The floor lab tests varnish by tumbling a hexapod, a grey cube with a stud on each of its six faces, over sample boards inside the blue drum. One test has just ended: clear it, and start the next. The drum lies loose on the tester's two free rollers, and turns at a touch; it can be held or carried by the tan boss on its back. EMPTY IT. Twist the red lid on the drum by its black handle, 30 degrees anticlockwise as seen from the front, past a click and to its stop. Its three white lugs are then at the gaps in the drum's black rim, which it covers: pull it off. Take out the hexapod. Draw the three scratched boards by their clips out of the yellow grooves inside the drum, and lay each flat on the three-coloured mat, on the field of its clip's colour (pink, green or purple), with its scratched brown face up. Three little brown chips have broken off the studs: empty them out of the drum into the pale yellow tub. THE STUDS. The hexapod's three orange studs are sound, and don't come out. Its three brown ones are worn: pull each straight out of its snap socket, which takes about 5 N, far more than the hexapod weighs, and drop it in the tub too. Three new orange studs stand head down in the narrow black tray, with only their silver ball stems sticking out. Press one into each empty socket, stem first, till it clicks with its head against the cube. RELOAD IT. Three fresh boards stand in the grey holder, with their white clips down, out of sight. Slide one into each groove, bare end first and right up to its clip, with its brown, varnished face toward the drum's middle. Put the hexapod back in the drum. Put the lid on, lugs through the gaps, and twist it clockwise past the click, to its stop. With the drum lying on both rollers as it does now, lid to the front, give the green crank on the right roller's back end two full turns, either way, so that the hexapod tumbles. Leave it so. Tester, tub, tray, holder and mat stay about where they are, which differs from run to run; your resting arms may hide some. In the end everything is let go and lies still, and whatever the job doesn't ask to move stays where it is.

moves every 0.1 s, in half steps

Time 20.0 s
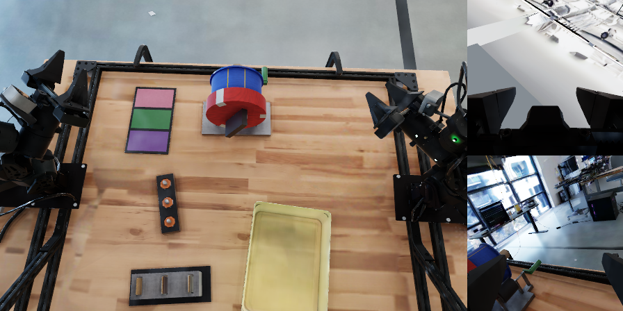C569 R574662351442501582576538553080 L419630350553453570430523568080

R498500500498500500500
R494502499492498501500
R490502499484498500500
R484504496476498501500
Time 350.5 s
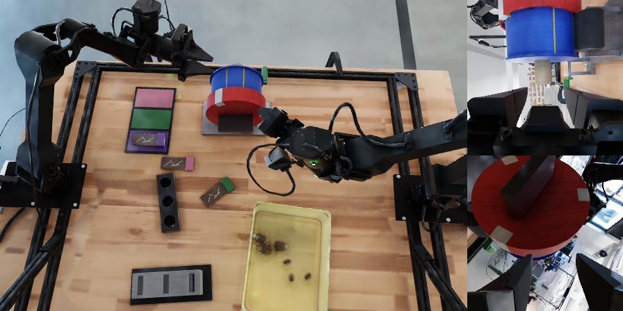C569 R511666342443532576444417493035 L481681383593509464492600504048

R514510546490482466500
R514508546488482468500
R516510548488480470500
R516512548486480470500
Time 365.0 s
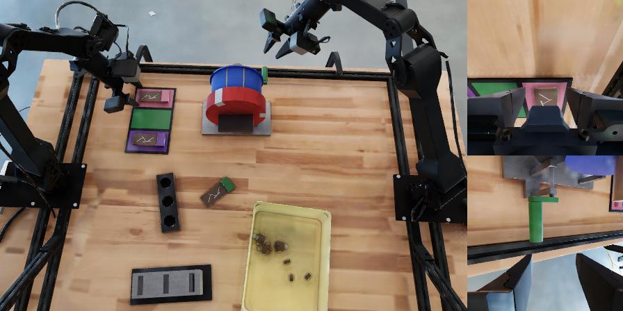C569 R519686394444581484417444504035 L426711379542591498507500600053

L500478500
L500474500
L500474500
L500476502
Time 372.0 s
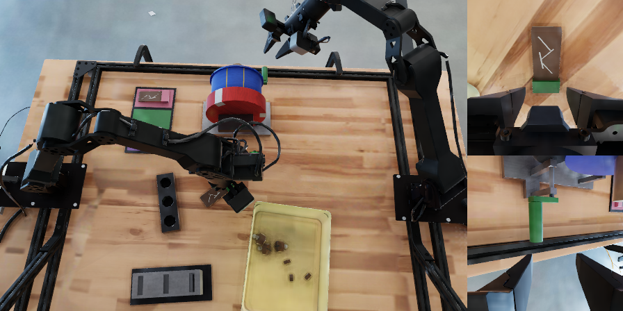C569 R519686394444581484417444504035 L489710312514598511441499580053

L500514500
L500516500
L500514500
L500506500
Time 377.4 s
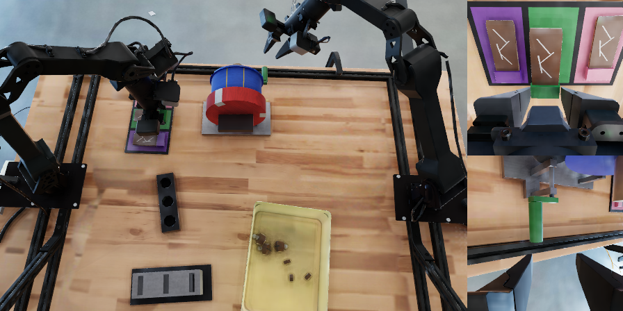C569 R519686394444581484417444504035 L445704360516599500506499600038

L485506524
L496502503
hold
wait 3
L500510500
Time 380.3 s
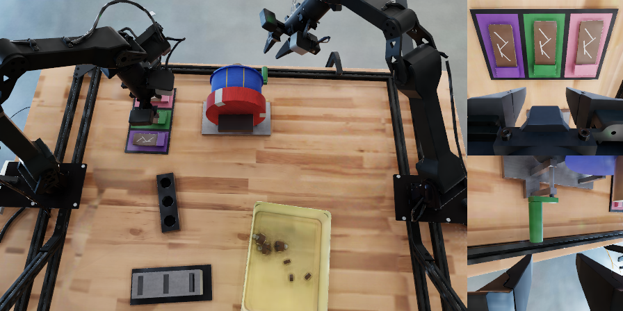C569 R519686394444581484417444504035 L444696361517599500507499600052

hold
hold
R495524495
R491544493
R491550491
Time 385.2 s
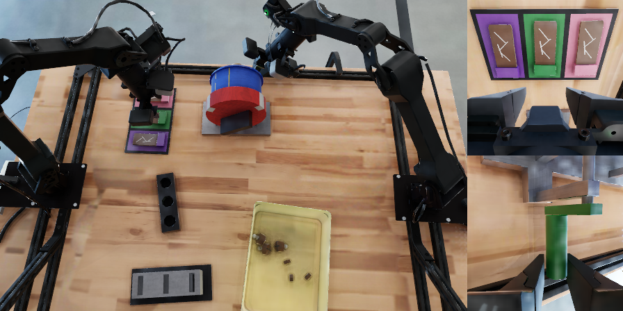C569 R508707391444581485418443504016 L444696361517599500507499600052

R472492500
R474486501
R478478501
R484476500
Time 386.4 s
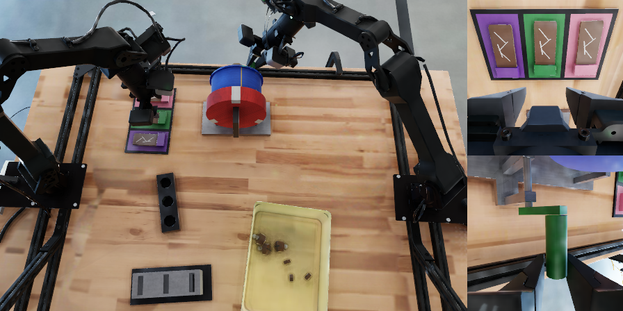C569 R506695391444581485417444504016 L444696361517599500507499600052

R531496498
R531502498
R528512500
R524516499
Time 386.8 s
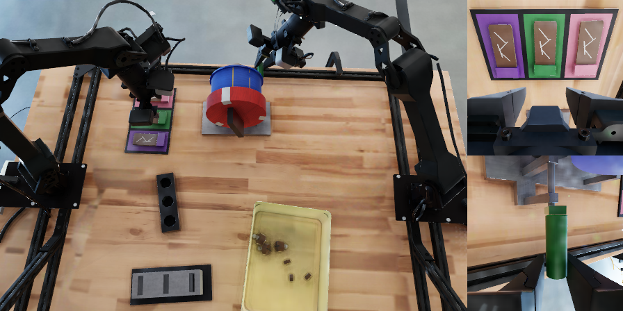C569 R511696391443581485418443504016 L444696361517599500507499600052

R518522498
R516528500
R508530499
R504534501
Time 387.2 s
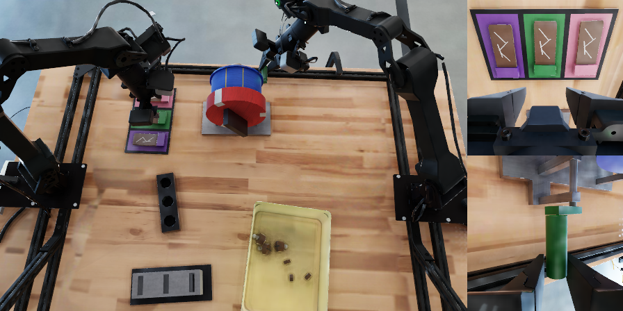C569 R514700391443581485418443504016 L444696361517599500507499600052

R496532501
R488532500
R480524501
R476520501
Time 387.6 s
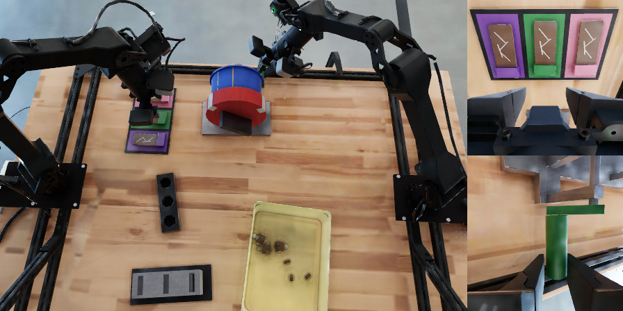C569 R512706391444581484418443504016 L444696361517599500507499600052

R472510500
R470504500
R470496500
R471490502
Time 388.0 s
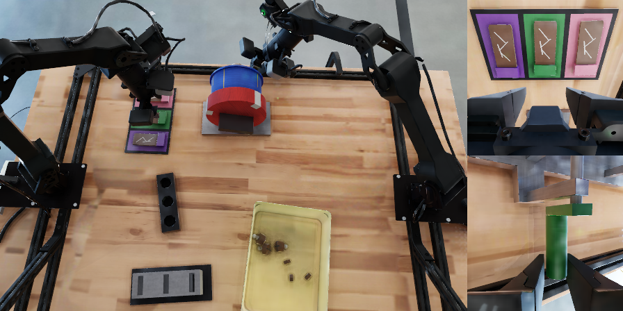C569 R505707391443581485418443504016 L444696361517599500507499600052

R476484501
R480478501
R486476500
R492476499
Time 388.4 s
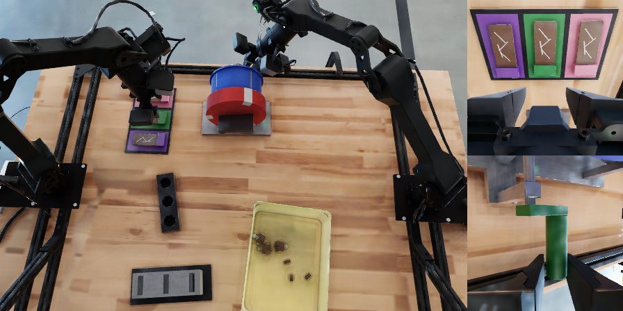C569 R502702392443581484418443504016 L444696361517599500507499600052

R500474500
R504472499
R510474499
R516474500
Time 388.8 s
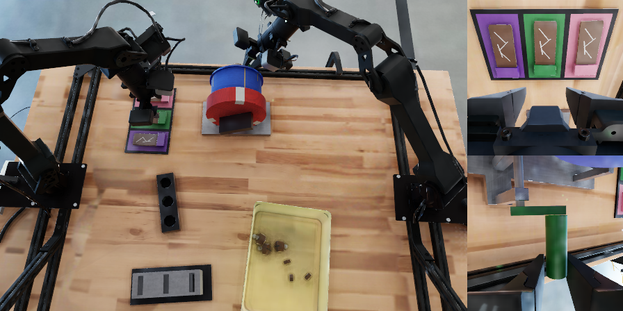C569 R503697392444581484417444504016 L444696361517599500507499600052

R522480499
R527486497
R530492500
R531498498
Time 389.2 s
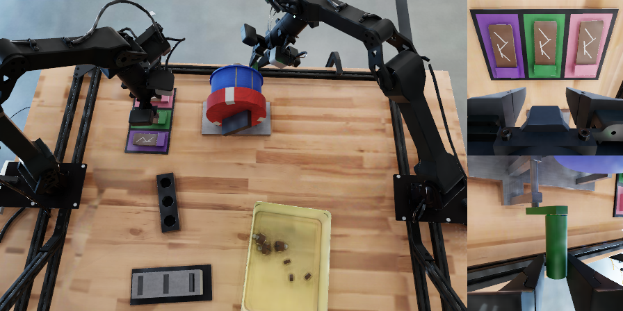C569 R508695391444581485417444504016 L444696361517599500507499600052

R528506500
R526512499
R522518499
R520524499
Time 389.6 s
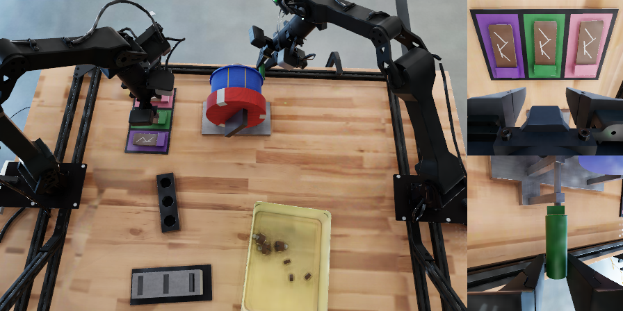C569 R512697391443581485418443504016 L444696361517599500507499600052

R514528500
R508532501
R500530500
R494532499
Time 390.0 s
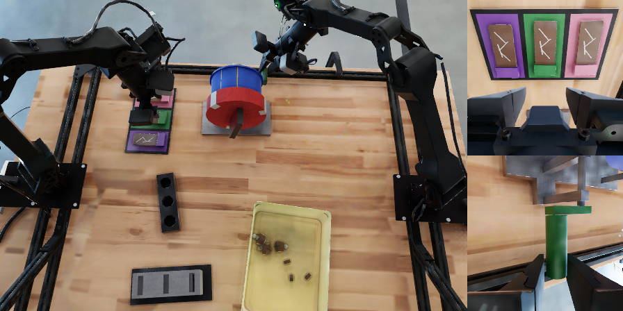C569 R514702391443581485418443504016 L444696361517599500507499600052

R486530500
R480524501
R484512500
R494504499
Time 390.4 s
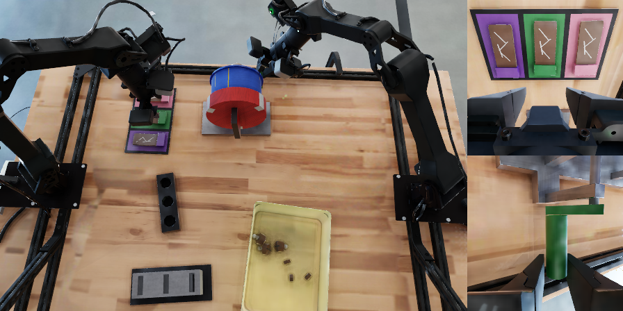C569 R511706391443581485418443504016 L444696361517599500507499600052

R500500500500500500522
R500500500500500500522
R500500500500500500514
hold
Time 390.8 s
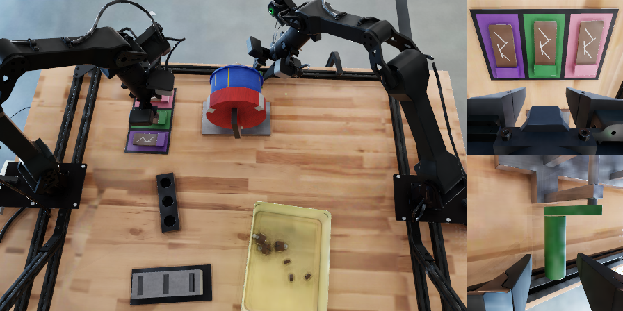C569 R511706391443581485418443504037 L444696361517599500507499600052

hold
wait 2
R522458503
R541414507
R553390513
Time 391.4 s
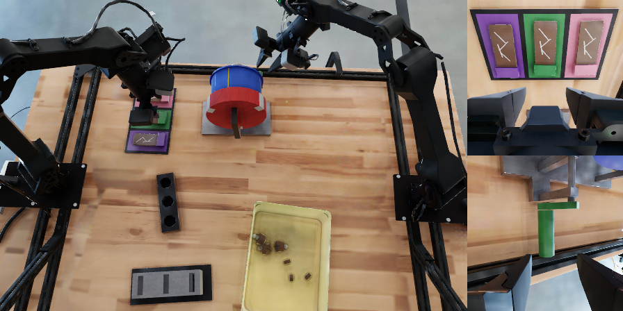C569 R516695393443581485418443504037 L444696361517599500507499600052

R553392511
R530438506
R510478501
hold
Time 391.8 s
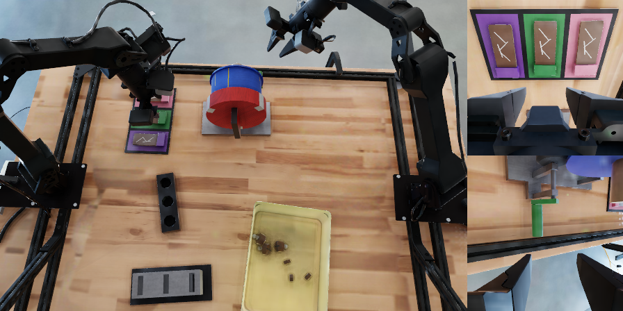C569 R521684394443581485418443503037 L444696361517599500507499600052

hold
hold
hold
hold
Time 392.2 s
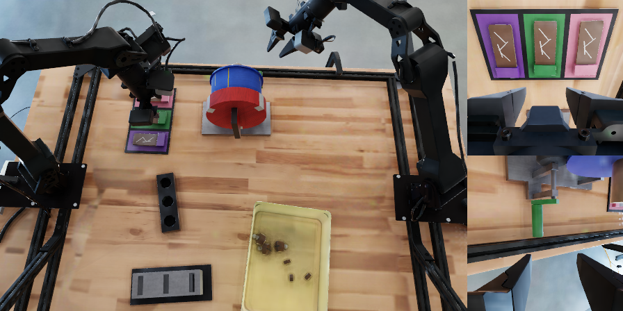C569 R521684394443581485418443504037 L444696361517599500507499600052

hold
hold
hold
hold
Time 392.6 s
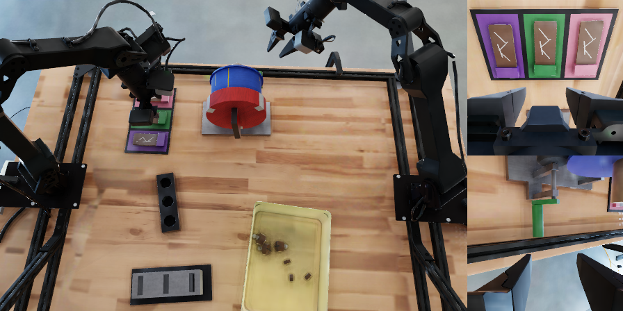C569 R521684394443581485418443504037 L444696361517599500507499600052

hold
hold
hold
hold
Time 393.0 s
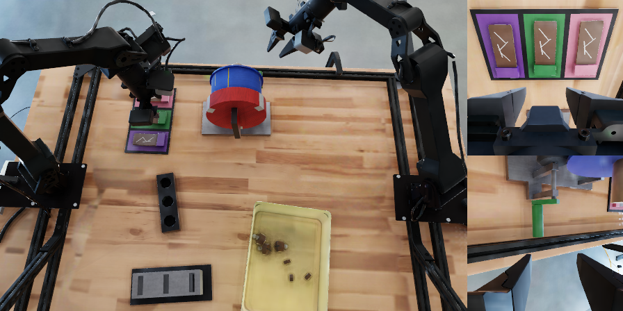C569 R521684394443581485418443504037 L444696361517599500507499600052

done
